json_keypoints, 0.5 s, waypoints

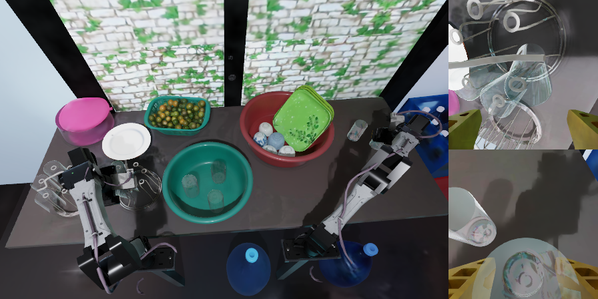R 439 -731 112, 68 -17 -71, -24 -97 1, 52. L 214 397 211, 35 3 -94, -93 -15 -34, 76. Camera -197 4 995, 57 -1 -82, -6 -100 -3
{"right": {"points": [356.6, -710.6, 197.5, 447.3, -696.2, 112.2, 429.9, -766.5, 112.6]}, "left": {"points": [172.9, 393.8, 323.4, 169.8, 389.5, 194.3, 258.7, 404.3, 227.4]}}

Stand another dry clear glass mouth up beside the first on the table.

{"right": {"points": [354.4, -705.8, 172.8, 440.9, -713.8, 88.4, 433.3, -744.9, 89.6]}, "left": {"points": [184.7, 381.9, 297.1, 177.1, 385.7, 168.2, 267.1, 396.6, 198.8]}}
